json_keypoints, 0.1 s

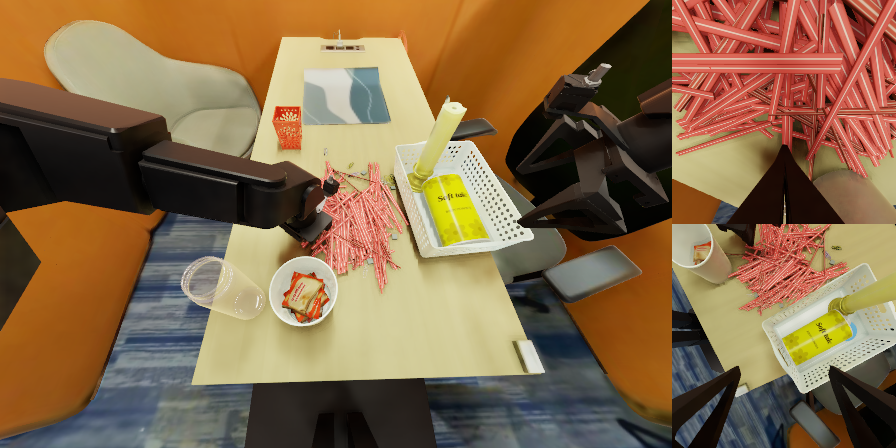R 400 -245 220, 15 34 -93, 91 -42 -1, 99. L 437 80 19, -2 1 -100, -62 -79 0, 0. Base. Camera 221 24 444, 51 -2 -86, -2 -100 1
{"right": {"points": [381.9, -286.1, 331.6, 345.8, -220.2, 220.7, 454.1, -269.7, 220.0]}, "left": {"points": [438.9, 78.9, 138.6, 430.5, 72.2, 18.7, 442.9, 87.9, 18.6]}, "base": [0.0, 0.0, 0.000]}

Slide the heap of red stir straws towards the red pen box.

{"right": {"points": [381.9, -286.0, 331.4, 345.4, -220.0, 220.5, 454.5, -269.9, 219.7]}, "left": {"points": [441.2, 72.7, 138.5, 433.0, 65.9, 18.5, 445.5, 81.5, 18.5]}, "base": [0.0, 0.0, -0.001]}
